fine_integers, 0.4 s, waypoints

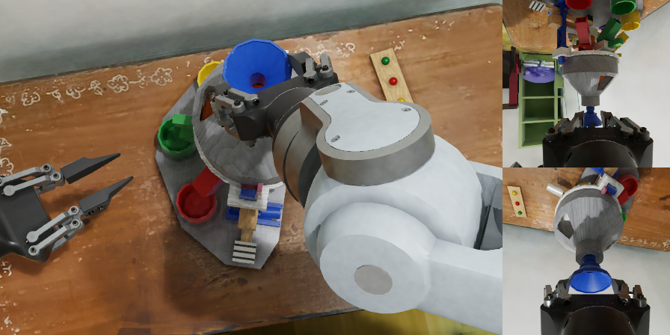R 532 0 315, 61 26 -75, -38 92 1, 66. L 445 145 265, 50 -85 -14, 86 51 0, 27. Camera 308 -7 864, 23 2 -97, 0 -100 -2
53209,-10,31534,-4679,23838,1846,6592,44546,14451,26454,8803,15378,-7603,2714

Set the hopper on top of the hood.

53151,50,30813,-4695,23840,1873,2543,44546,14454,26449,8802,15380,-7612,2806
